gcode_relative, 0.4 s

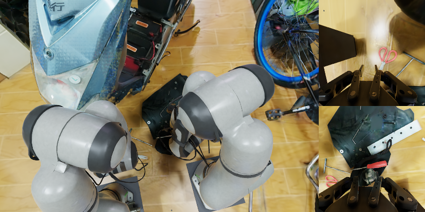R 258 -141 137, -4 0 -100, -30 -96 1, 46. L 155 139 126, -30 5 -95, 95 -10 -30, 40. Camera 87 -4 1212, 30 -7 -95, -23 -97 0

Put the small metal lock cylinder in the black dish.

T1 G91 G1 X-42.9 Y28.4 Z-13.8 A0.4 B0.4 C2.7 S5.9
T2 G91 G1 X-2.0 Y2.8 Z3.9 A-0.6 B1.3 C1.3 S40.3
